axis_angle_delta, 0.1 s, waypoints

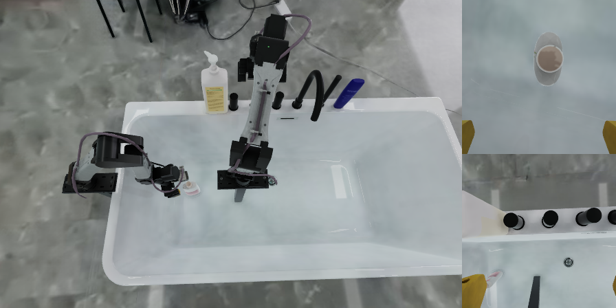R 273 -361 770, 47 -2 -88, -3 -100 1, 94. L 42 7 280, 10 -30 -95, -97 -26 -2, 94. Camera -236 -241 1383, 35 -2 -94, -3 -100 1

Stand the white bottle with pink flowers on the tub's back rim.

left position: -0.7 -0.7 -1.8; rotation: -0.61 0.30 -0.73 1.5
